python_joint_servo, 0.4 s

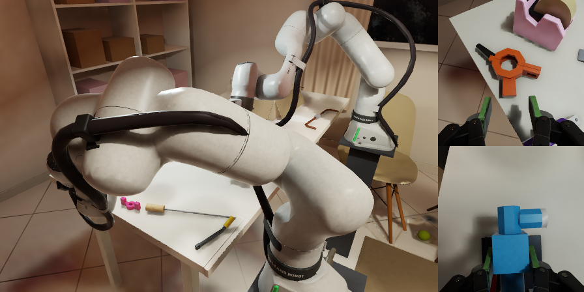R joints 13 45 47 -105 -24 151 -36, 364 129 101, -9 38 -92, 97 24 0, 42. L joints -128 -58 132 -109 -7 180 70, 741 529 51, 59 -39 -71, -52 -85 3, 48. Camera -104 936 642, 49 -73 -48, -83 -55 -1
right.servo_j([0.227, 0.785, 0.813, -1.840, -0.426, 2.638, -0.624])
right.gripper.move(0.042)
left.servo_j([-2.237, -1.013, 2.300, -1.901, -0.120, 3.143, 1.221])
left.gripper.move(0.048)

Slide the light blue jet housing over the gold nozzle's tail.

right.servo_j([0.218, 0.777, 0.814, -1.856, -0.424, 2.650, -0.623])
right.gripper.move(0.001)
left.gripper.move(0.049)
